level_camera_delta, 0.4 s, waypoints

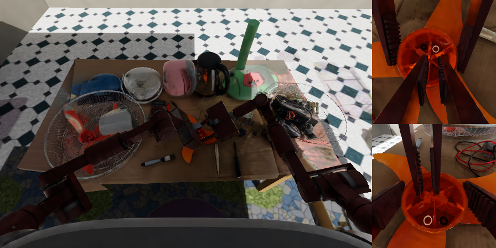R 60 715 391, -82 51 -25, -29 1 96, 67. L 49 710 378, 46 87 19, 39 0 -92, 10. Base. Head 0 58. Camera 754, 0 85 53, 100 0 0

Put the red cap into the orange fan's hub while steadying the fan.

R500500500500500500494 L497495497500501501501 B500500500 E500499
